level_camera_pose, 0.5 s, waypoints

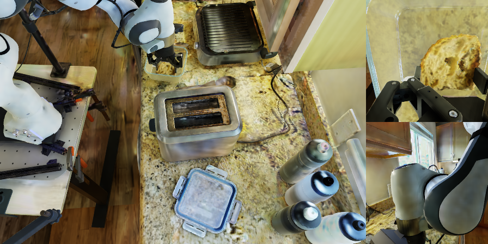R -73 861 691, 2 100 -3, 99 -2 -17, 75. Camera 883, -1 89 46, 100 1 0
R482715423502600497599498483075

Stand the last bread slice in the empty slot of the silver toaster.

R482703434502599512598500482076
